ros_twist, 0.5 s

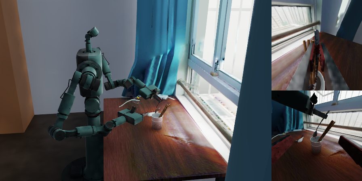R 331 -288 192, 79 61 -1, 61 -79 0, 86. L 476 -223 238, 58 -73 -35, -79 -62 -1, 7. Camera 83 -1767 889, 13 93 -34, 99 -14 0

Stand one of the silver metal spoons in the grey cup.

right_twist: {linear: {x: 0.000, y: 0.000, z: 0.000}, angular: {x: 0.00, y: 0.00, z: 0.00}}
right_gripper: {position: 0.086}
left_twist: {linear: {x: -0.017, y: 0.017, z: -0.050}, angular: {x: -0.10, y: -0.08, z: -0.01}}
left_gripper: {position: 0.000}
